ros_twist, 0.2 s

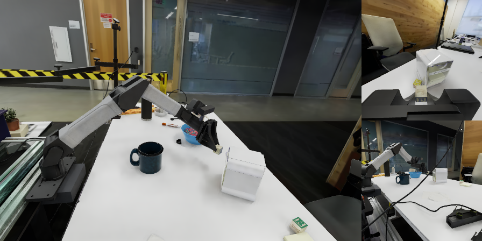R 598 77 89, 62 -75 -23, -76 -65 5, 26. Camera 294 -530 484, 20 90 -40, 98 -18 9

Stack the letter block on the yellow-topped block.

twist: {linear: {x: 0.032, y: -0.015, z: -0.013}, angular: {x: 0.00, y: 0.00, z: 0.01}}
gripper: {position: 0.000}
